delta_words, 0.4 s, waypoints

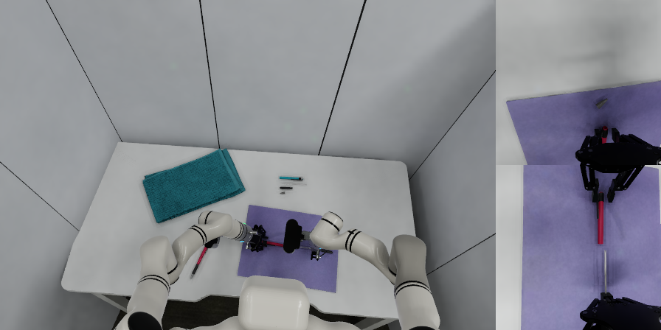R 214 1286 389, 3 99 15, 15 -15 98, 2. L 48 1296 419, 45 89 9, 15 -18 97, 22. Camera 1316, 0 87 48, 100 1 0

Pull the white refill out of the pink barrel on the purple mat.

R up 6 away 2 ccw 14 tipright 2 close 2 L left 2 up 16 near 1 tipaway 0 open 2
